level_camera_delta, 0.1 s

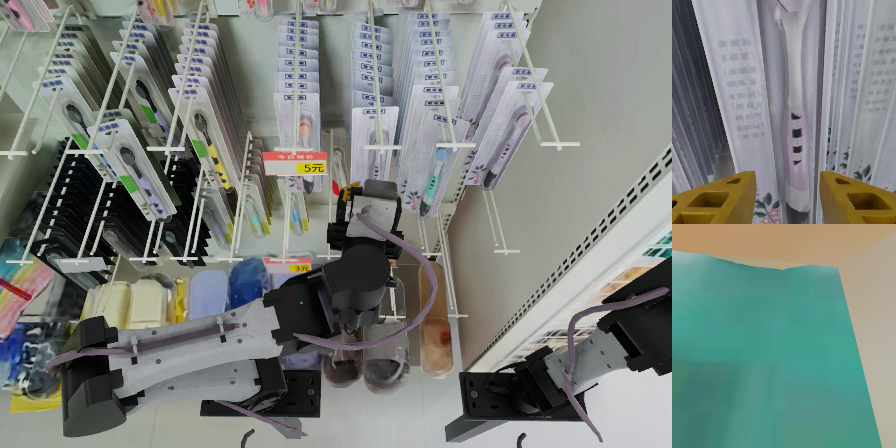R 594 582 412, 2 56 83, 100 2 -4, 94. L 39 568 375, 13 1 99, 99 5 -13, 30. Camera 1371, -2 87 49, 100 2 0

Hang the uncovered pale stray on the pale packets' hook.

R500500500500500500501 L504493509501499497501
